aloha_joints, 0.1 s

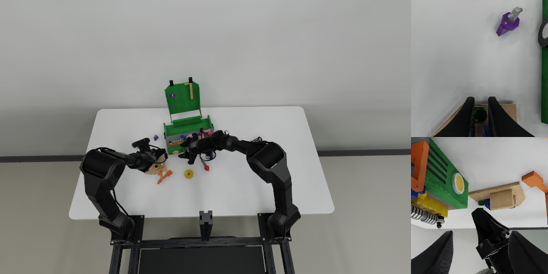R joints 39 119 -70 81 32 68, 311 86 105, 10 76 -65, -99 13 0, 48. L joints -23 104 -33 -68 -20 28, 332 239 38, 55 10 -83, 34 -93 12, 9. Camera -126 -9 991, 50 -1 -87, -2 -100 1
[-0.396, 1.819, -0.578, -1.187, -0.345, 0.483, 0.09, 0.675, 2.084, -1.229, 1.412, 0.560, 1.190, 0.48]

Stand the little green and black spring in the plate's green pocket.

[-0.395, 1.839, -0.580, -1.169, -0.351, 0.465, 0.00, 0.675, 2.084, -1.229, 1.412, 0.560, 1.190, 0.50]
